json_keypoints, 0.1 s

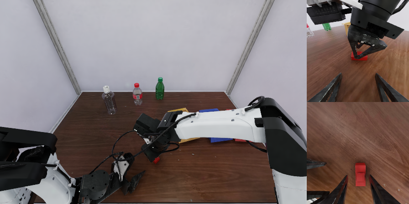R 215 13 45, 21 22 -95, 67 -74 -2, 48. L 158 72 39, 65 -70 -30, -73 -68 0, 72. Camera -80 6 575, 77 0 -63, 0 -100 0
{"right": {"points": [190.0, -12.8, 159.1, 192.1, 38.3, 45.3, 237.8, -12.3, 43.8]}, "left": {"points": [80.4, 155.4, 75.6, 124.8, 40.5, 39.2, 191.8, 102.9, 39.2]}}

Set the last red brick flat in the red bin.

{"right": {"points": [191.3, -15.0, 138.4, 192.4, 33.3, 23.3, 238.0, -17.3, 22.7]}, "left": {"points": [80.2, 155.4, 75.5, 124.8, 40.6, 39.0, 191.7, 103.1, 39.1]}}
